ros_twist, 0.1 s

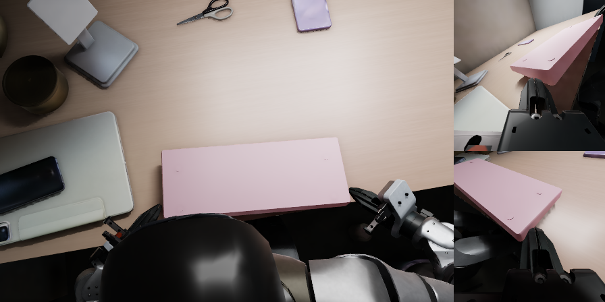R 115 -279 38, 66 53 -53, 56 -82 -12, 0. L 147 102 49, 68 -72 -17, -72 -59 -37, 0. Camera 86 -22 735, 22 -4 -98, -17 -99 0

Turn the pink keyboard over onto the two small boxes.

right_twist: {linear: {x: 0.019, y: -0.031, z: 0.005}, angular: {x: -0.07, y: 0.03, z: -0.07}}
right_gripper: {position: 0.000}
left_twist: {linear: {x: 0.019, y: 0.025, z: -0.001}, angular: {x: 0.01, y: 0.00, z: 0.11}}
left_gripper: {position: 0.000}
